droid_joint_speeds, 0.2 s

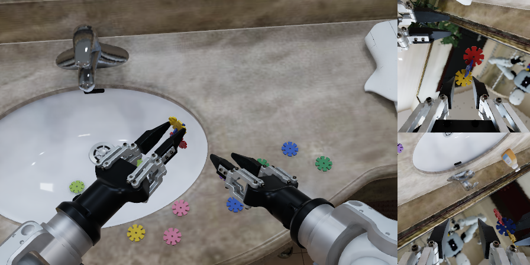R joints -18 18 -42 127 -82 -6 -21, 489 -108 219, 77 51 -38, -28 81 52, 43. L joints 5 -34 61 -118 104 23 16, 503 -30 286, 71 -70 -1, 65 66 -38, 31. Camera 82 -33 963, 52 -4 -85, -8 -100 0

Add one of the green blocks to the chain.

[-0.01, 0.25, 0.42, -0.15, 0.63, 0.56, -0.66, 0.57, 0.07, -0.04, -0.01, 0.01, 0.04, 0.03, 0.08, 0.83]
